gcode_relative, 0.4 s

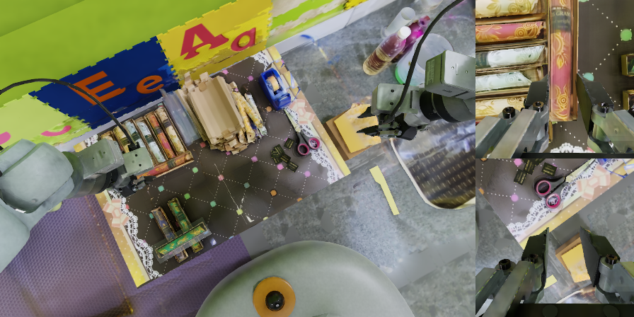R 362 -306 172, 21 27 -94, 83 -56 2, 28. L 486 128 52, -1 -31 -95, -100 5 -1, 22. Camera 321 -17 753, 15 -7 -99, -45 -90 0

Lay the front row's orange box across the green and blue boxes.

T1 G91 G1 X0.0 Y0.0 Z0.0 A0.0 B0.0 C0.0 S27.8
T2 G91 G1 X0.3 Y-0.3 Z-0.9 A0.1 B0.0 C-0.1 S19.9
